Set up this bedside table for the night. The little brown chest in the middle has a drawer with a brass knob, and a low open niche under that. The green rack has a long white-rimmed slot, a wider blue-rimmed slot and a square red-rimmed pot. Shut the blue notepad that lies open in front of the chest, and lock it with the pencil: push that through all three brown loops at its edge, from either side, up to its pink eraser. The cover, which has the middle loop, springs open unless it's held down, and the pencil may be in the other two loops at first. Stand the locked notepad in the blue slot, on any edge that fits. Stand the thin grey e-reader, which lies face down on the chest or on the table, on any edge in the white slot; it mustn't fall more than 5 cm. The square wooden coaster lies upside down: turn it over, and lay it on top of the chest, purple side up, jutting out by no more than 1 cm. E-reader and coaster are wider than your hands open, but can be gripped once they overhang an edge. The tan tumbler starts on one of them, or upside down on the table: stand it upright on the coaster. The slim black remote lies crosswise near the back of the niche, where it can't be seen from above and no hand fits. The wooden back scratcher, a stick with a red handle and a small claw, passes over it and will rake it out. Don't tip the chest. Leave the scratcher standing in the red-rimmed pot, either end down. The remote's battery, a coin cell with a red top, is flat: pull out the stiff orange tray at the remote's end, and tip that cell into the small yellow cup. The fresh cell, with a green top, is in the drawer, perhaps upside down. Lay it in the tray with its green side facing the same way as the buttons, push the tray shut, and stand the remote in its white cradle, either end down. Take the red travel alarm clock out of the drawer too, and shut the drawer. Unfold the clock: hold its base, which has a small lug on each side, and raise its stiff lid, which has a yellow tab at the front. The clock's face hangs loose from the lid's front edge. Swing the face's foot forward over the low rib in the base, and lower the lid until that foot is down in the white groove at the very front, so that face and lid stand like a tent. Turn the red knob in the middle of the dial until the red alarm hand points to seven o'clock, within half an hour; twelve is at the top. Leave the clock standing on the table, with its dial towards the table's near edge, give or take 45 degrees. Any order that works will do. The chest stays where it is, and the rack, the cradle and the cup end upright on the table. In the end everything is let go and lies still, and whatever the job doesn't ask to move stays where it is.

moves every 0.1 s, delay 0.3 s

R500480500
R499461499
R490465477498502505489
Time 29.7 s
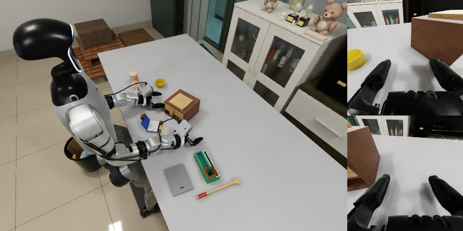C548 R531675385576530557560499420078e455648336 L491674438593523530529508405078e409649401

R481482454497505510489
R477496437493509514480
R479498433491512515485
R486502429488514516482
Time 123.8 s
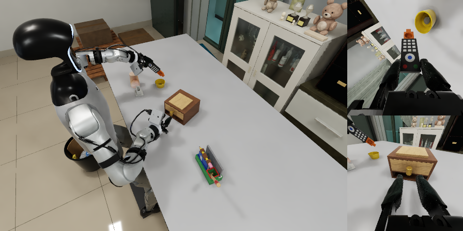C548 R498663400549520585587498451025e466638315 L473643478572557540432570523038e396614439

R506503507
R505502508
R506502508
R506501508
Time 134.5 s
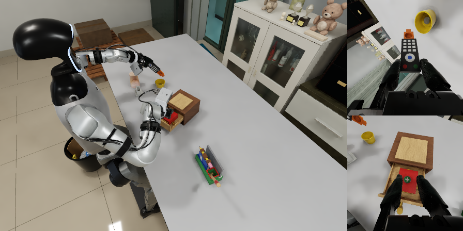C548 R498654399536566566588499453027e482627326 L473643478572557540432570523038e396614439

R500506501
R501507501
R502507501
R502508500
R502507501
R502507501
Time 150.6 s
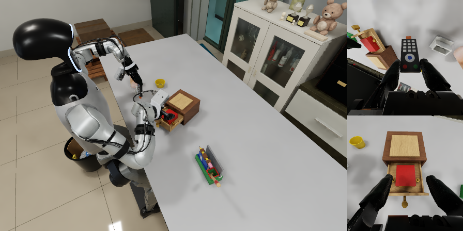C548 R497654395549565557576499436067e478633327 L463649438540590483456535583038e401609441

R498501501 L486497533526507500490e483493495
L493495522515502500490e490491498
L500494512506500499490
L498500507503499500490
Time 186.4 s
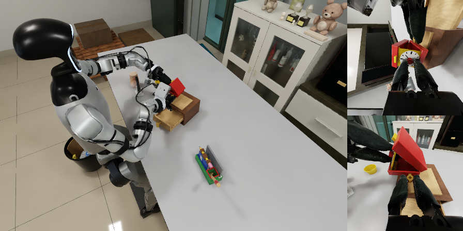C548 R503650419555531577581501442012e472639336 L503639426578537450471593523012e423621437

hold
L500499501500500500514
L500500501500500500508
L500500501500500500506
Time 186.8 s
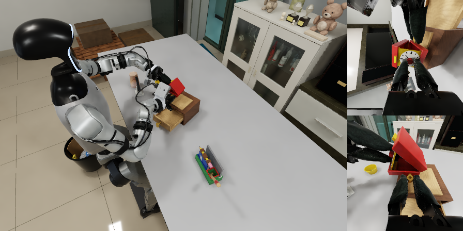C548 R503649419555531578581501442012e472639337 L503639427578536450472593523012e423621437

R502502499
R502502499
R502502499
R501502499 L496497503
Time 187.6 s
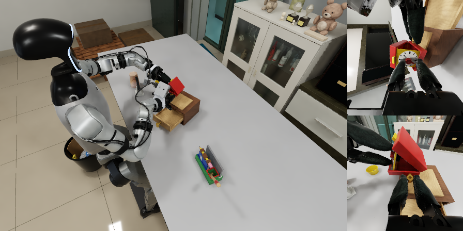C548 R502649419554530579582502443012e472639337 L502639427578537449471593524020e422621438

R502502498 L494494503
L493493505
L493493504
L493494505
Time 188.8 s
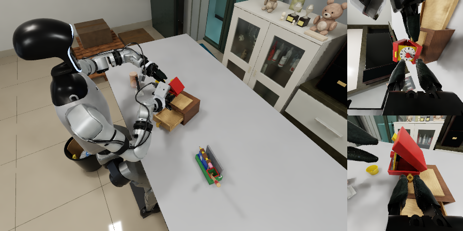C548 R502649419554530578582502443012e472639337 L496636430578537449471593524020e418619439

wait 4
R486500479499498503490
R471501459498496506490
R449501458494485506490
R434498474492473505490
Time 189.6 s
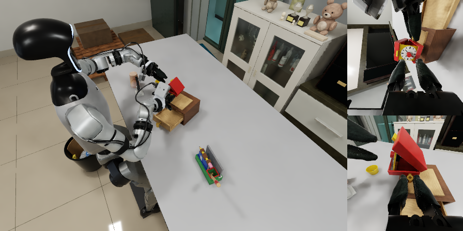C548 R502649419554531578582502443012e472639337 L496636430578536449472593523020e418619439

R430505489490465502490
R430515496490462502490
R438532508495464499490
R446544516499466497490
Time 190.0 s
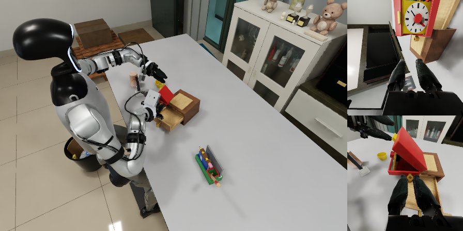C548 R487651405539540583590501457012e470638322 L496636430578536449472593523020e418619439

R464556522502477496490
R474563523500485496490
R485552516500493498490
R491541506499497499490
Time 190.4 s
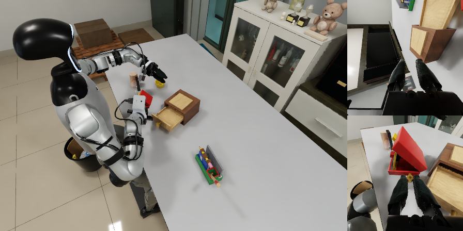C548 R468659405507545589600499493012e470636318 L496636430578536449472593523020e418619439

R496523499
R495510499
R495502500
R494501500
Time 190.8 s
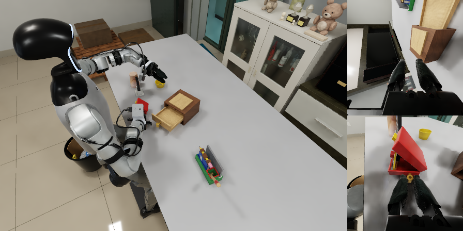C548 R463677411498545589600495505012e466641324 L496636430578536449472593523020e418619439

R495501500
R495501500
R496501500
R497501500
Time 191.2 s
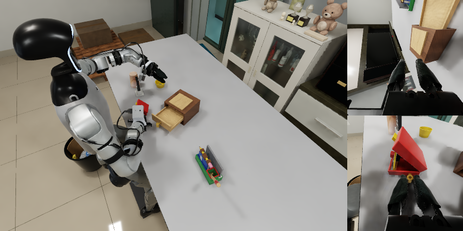C548 R463679411498544590600495505012e466642324 L496636430578536449472593523020e418619439

hold
hold
hold
R500502500
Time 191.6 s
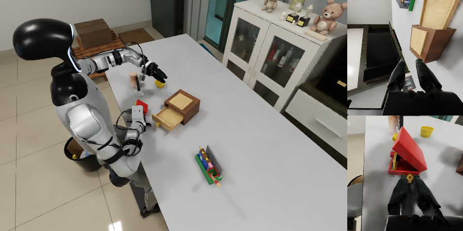C548 R462679411497544590600495505012e465642324 L496636430578536449472593523020e418619439

R500503500
R500505500
R500505500
R500506500
R500507499
R501507498
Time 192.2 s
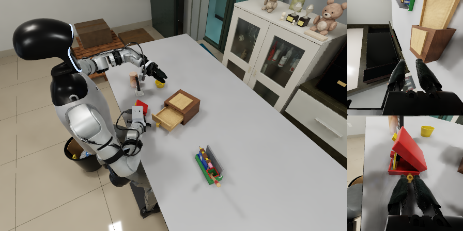C548 R461680411497544590600496505012e465642325 L496636430578536449472593523020e418619439

R500500500500500500490
hold
hold
hold
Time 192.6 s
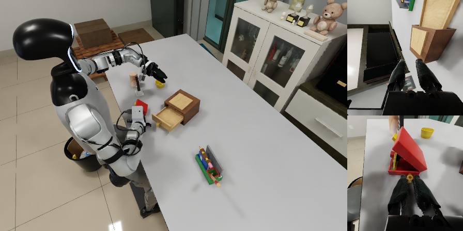C548 R461679412496542591600496506012e465643325 L496636430578536449472593523020e418619439

R500501500500500500514
R501501500500500500512
R501501500500500500510
R502502499
R501502499
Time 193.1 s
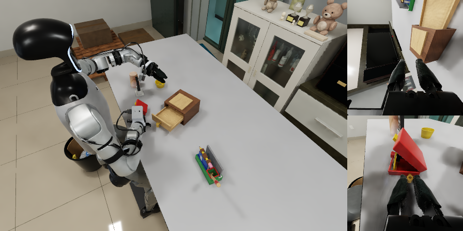C548 R461679412496542591600497506018e465643325 L496636430578536449472593523020e418619439

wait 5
R501493491
R501486483
R501480474501500501500
R501479472503501502500
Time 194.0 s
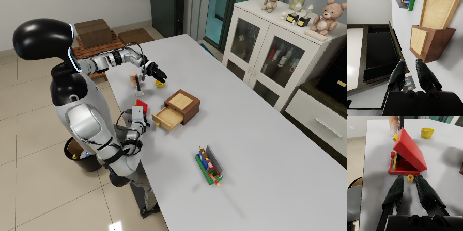C548 R461679412496542591600497506023e465642324 L496636430578536449472593523020e418619439

R510482461508507502486
R518482454513513502486
R526477453515521500482
R531470457516526497489
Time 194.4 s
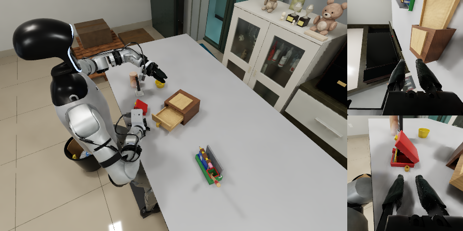C548 R462676403497543590600496505023e465639316 L496636430578536449472593523020e418619439

R534468461514528495500
R535468462513528494500
R528482485508518495500
R521496506505509497500
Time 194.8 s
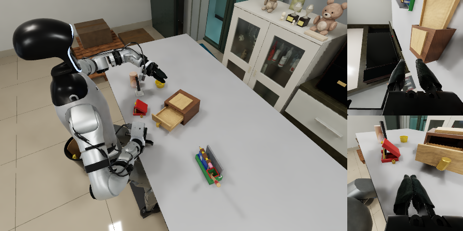C548 R472670385521531593598499478000e458632302 L496636430578536449472593523020e418619439

R511504512e499514510
R504508503
R500505498
R499502499
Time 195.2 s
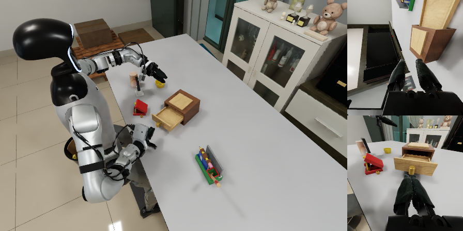C548 R481664382541519589591498459000e454631299 L496636430578536449472593523020e418619439

R499502499
R499502499
hold
hold
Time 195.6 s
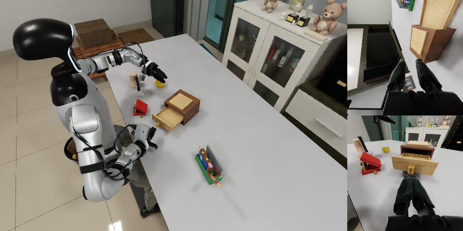C548 R482665383542520589591498458000e454632301 L496636430578536449472593523020e418619439

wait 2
R508500509
R516500518
R523500525
R524501525
R517501516
R516501515
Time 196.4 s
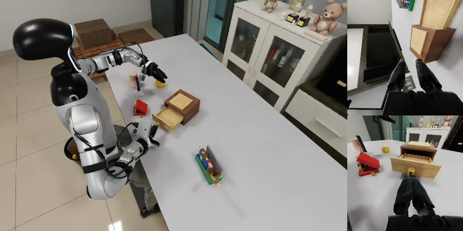C548 R485665387541520589591496459000e456634303 L496636430578536449472593523020e418619439

R516500515
R518498518
R512498511
R511498509
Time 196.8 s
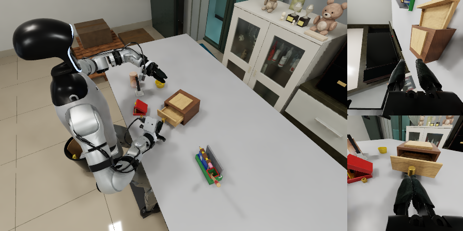C548 R490666393541521589591497459000e459637308 L496636430578536449472593523020e418619439

R511497509
R511496510
R510496509
R509496508
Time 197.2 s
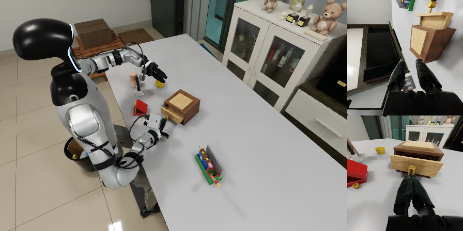C548 R494667397541522589591497459000e462639312 L496636430578536449472593523020e418619439

R510496508
R510495508
R509495507
R507495505
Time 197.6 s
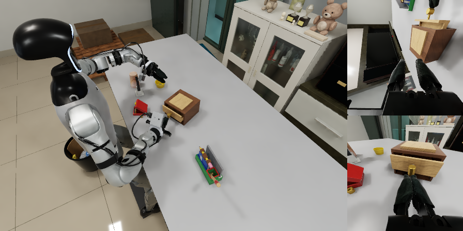C548 R496667399541522589591497459000e463639315 L496636430578536449472593523020e418619439

R505495503
R504494503
R504494503
R504494503
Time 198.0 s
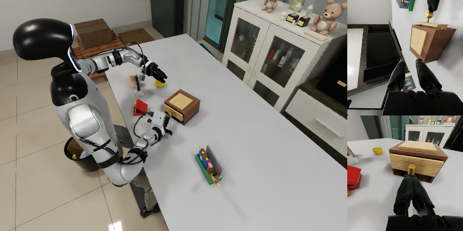C548 R497667401541522589591497459000e464640316 L496636430578536449472593523020e418619439

R503494502
R502495502
R501497501
R501498501
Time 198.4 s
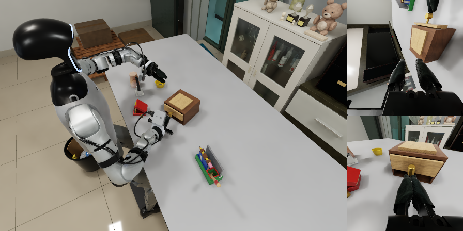C548 R498667401541522589591497459000e464640317 L496636430578536449472593523020e418619439

hold
hold
R501500501
R502500502
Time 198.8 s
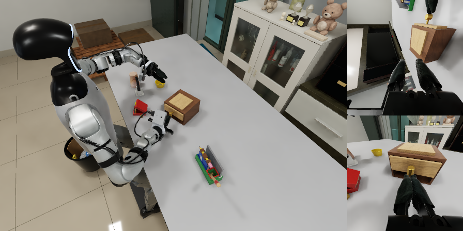C548 R498666402541521589591497459000e465640317 L496636430578536449472593523020e418619439

R503500503
R503501503
R503501503
R503502503
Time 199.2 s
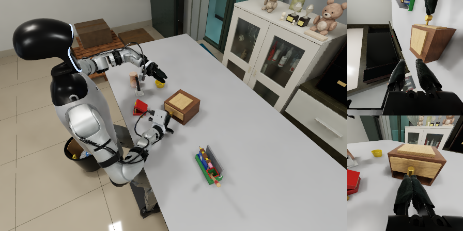C548 R499665402541520589591497458000e465640317 L496636430578536449472593523020e418619439

R500500500
R500500500
hold
R500502499
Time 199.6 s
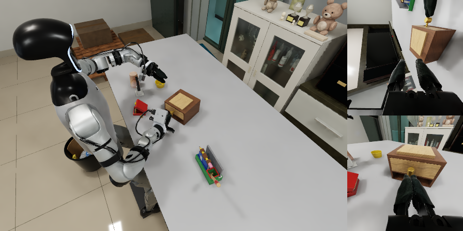C548 R499665403541520589591498458000e465640318 L496636430578536449472593523020e418619439

hold
hold
R494494488501500503514 L505502500493493505500
R490487477502499507505 L511504499485485510500
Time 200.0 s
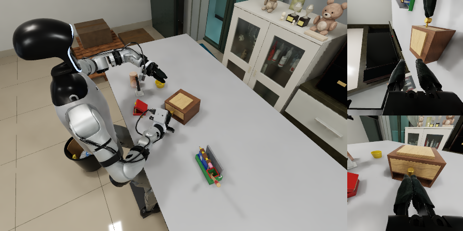C548 R499665403541520589591497458000e465640318 L496636430578536449472593523020e418619439

R493487480506499518500 L516503498479480513493
R499491491509498527500 L518503497478479514493
R504497497511498533508 L518505498478478515493
R507500496511498535509 L518507498478478515500
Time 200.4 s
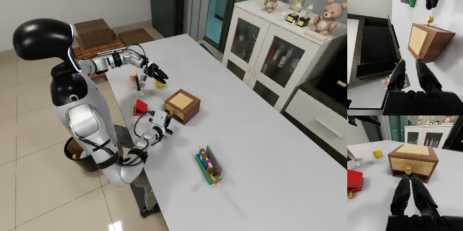C548 R498663398540522589591503458004e465638314 L498638431581538454463592511019e417621439

R510500495512497535511 L518507498478478515500
R511500494512497535507 L518508499478478516500
R513499492513497534511 L518507499479478516500
R513498492514497534508 L518508499479478516500
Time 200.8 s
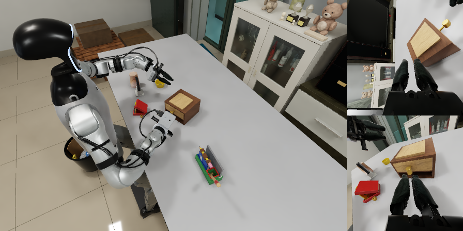C548 R498660397529524593584540464009e466635312 L504640432585541466450583476012e419624436

R515498490515496534512 L517509499480478516494
R516497489515496534508 L517510499480478516494
R516497488515497534505 L517512500480478516494
R515497487515497535500e512500520 L516512500479478516500
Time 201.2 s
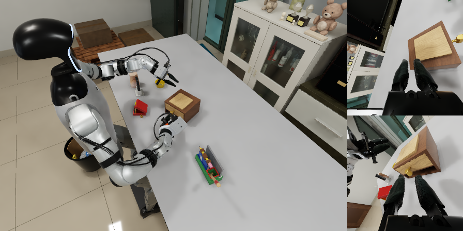C548 R501659396515518597562575476022e470633314 L511643432584549477448563442009e426626433

R512498485513499536500e509502520 L516510501479477516500
R511498484511501537500 L515509502480477516500
R508499486506502524500 L514509501480477516500
R505498492504502512500 L512510501480477516500
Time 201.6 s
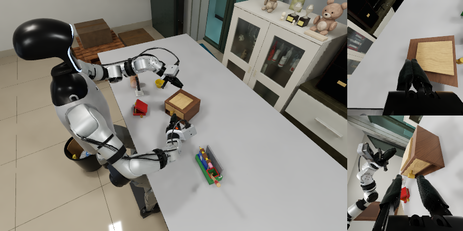C548 R505656393505505600528596494028e475632319 L516647431580558484457536417000e437624428

R502498497502502503500 L507508500487485511500
R502498499 L501507501494493506500
R502498499 L499502501
R503499499 L502497498
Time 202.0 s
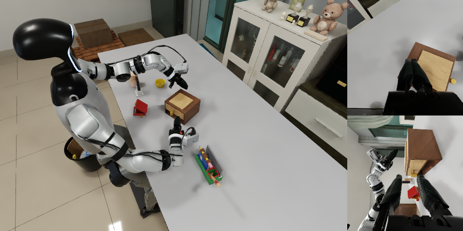C548 R507655390505501600504600499028e477632323 L521648431574567489476511404000e447617422

R502500498 L502497498
R502500498 L502497498
L502497498
L502497498
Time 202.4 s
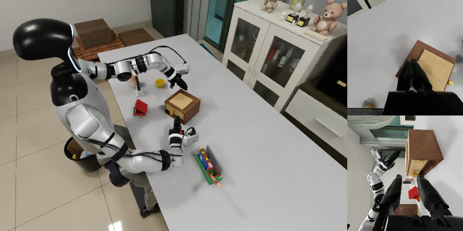C548 R508655390506500600503600500028e477632323 L521651431571570489483503402000e449615421

L501497499
L501498500
hold
hold
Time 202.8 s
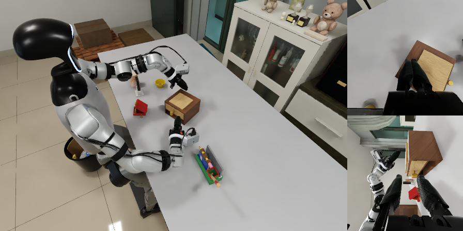C548 R508655390506500600503600500028e477632323 L521651431571570490482504402000e449615421

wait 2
L499504500
L499506499
L500507499
L500507499
L500509499
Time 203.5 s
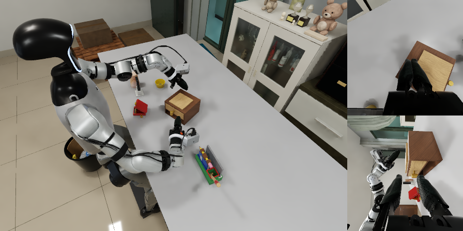C548 R508655389506500600503600500028e477632323 L521650431571570490481505402000e449615421

L499508500
L499509500
L499509500
L499509500
